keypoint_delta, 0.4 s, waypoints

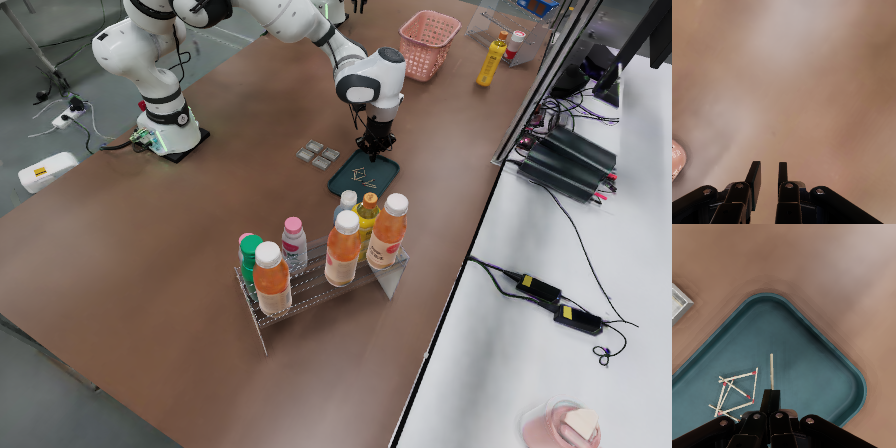R 172 822 875, 1 100 2, 97 -1 25, 1. L 117 592 1380, 0 100 -8, -99 -1 -13, 18. Camera 884, 5 81 59, 100 -6 0

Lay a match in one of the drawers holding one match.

R456485510504500509494500485 L500500500504500501495500500
